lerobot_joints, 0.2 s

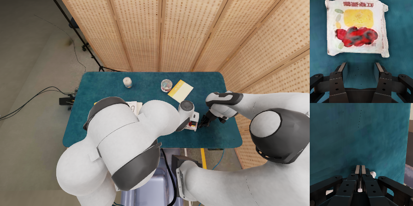R joints -25 25 4 -134 7 121 34, 326 -344 24, -52 34 -79, -80 15 59, 1. L joints -40 31 -11 -126 -14 164 19, 345 -208 21, -5 -20 -98, -98 19 1, 45. Camera 158 8 846, 37 4 -93, 10 -99 0
{"right_j1.pos": -25.1, "right_j2.pos": 24.7, "right_j3.pos": 4.5, "right_j4.pos": -134.2, "right_j5.pos": 6.7, "right_j6.pos": 121.3, "right_j7.pos": 34.1, "right_grip.pos": 2, "left_j1.pos": -40.2, "left_j2.pos": 31.1, "left_j3.pos": -11.3, "left_j4.pos": -126.5, "left_j5.pos": -13.6, "left_j6.pos": 163.5, "left_j7.pos": 18.9, "left_grip.pos": 53}

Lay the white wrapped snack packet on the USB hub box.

{"right_j1.pos": -25.1, "right_j2.pos": 24.8, "right_j3.pos": 4.4, "right_j4.pos": -134.1, "right_j5.pos": 7.0, "right_j6.pos": 121.3, "right_j7.pos": 33.8, "right_grip.pos": 0, "left_j1.pos": -40.3, "left_j2.pos": 31.2, "left_j3.pos": -11.0, "left_j4.pos": -126.2, "left_j5.pos": -13.6, "left_j6.pos": 163.6, "left_j7.pos": 19.0, "left_grip.pos": 53}
